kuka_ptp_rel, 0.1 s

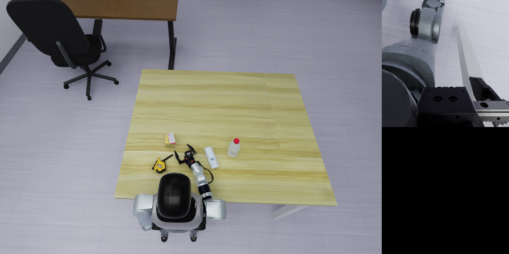R joints -12 4 17 7 0 11 13, 362 30 65, 82 57 -9, -57 82 2, 80. L joints 10 3 24 81 12 -25 -8, 51 204 -256, 40 8 -91, -24 97 -2, 80. Camera -177 -43 1160, 53 2 -84, 7 -100 2

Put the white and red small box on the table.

R: PTP_REL {A1 -0.14, A2 -0.34, A3 -0.19, A4 -4.37, A5 0.16, A6 4.94, A7 0.08}
